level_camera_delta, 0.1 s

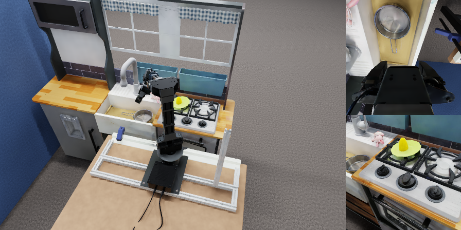R -166 797 939, -42 90 8, -16 2 -99, 55. Camera 895, 0 70 71, 100 0 0

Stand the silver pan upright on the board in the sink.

done
